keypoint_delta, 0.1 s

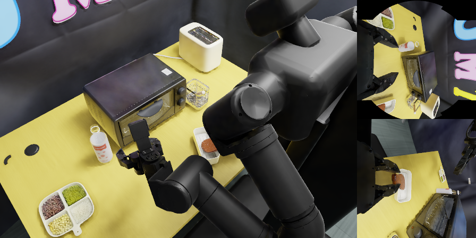R 168 837 626, -67 67 -32, -33 12 94, 40. L -141 721 500, -37 57 74, 89 0 45, 87. Camera 927, 0 76 65, 100 0 0

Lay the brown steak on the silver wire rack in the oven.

R499501504487505538513495463 L500500500464500482536500518
